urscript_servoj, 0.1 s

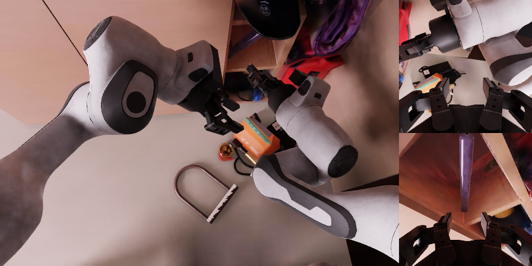R joints 74 -22 -71 -152 -17 204 -14, 581 -233 366, 82 36 -44, 2 -79 -61, 46. L joints -6 1 -31 -106 -48 119 17, 427 -155 457, -16 -70 -70, -95 -8 29, 51. Camera 186 -86 1098, 30 1 -95, 0 -100 -1
servoj([1.2965, -0.3794, -1.2311, -2.6550, -0.2891, 3.5644, -0.2372]) # right
rq_move(118) # right
servoj([-0.1090, 0.0102, -0.5340, -1.8553, -0.8395, 2.0728, 0.2893]) # left
rq_move(102) # left

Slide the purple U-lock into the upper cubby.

halt
